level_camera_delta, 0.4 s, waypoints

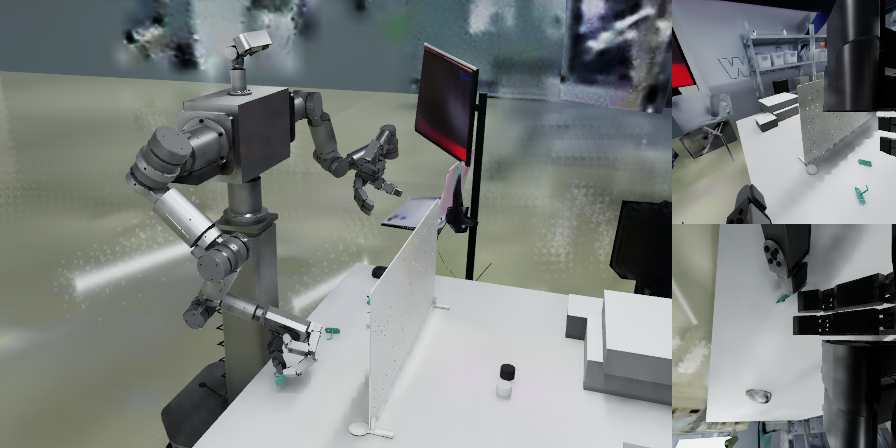R -128 974 1502, -26 77 -59, -71 27 66, 14, tips -109 -56 138, -100 -69 134, -77 -85 133, -51 -80 42, -35 -101 42. L 196 675 2187, 87 39 -31, -19 -32 -93, 168, tips -105 4 160, -204 187 112, -182 211 113, -47 84 41, -29 104 40. Camera 1015, 0 34 94, 100 0 0

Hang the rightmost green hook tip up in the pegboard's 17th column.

R498498490525515484498t500500500i500500500r500500500l500500500 Lt500500500i500500500m500500500r500500499l500500499
